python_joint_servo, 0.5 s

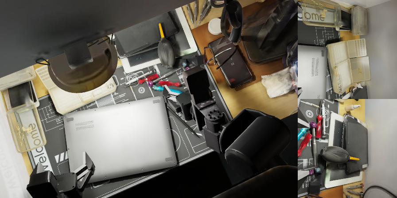R joints 30 -5 17 -137 -10 52 -23, 327 -127 89, 74 2 -67, 3 -100 0, 72. L joints 55 16 3 -142 11 27 2, 262 225 109, 81 -13 -57, -16 -99 0, 107. Camera 170 29 841, 19 -8 -98, -38 -93 0
right.servo_j([0.529, -0.085, 0.298, -2.390, -0.173, 0.907, -0.398])
right.gripper.move(0.072)
left.servo_j([0.959, 0.282, 0.055, -2.477, 0.195, 0.465, 0.039])
left.gripper.move(0.107)

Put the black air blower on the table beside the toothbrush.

right.servo_j([0.274, -0.001, 0.246, -2.248, -0.336, 1.093, -0.547])
right.gripper.move(0.068)
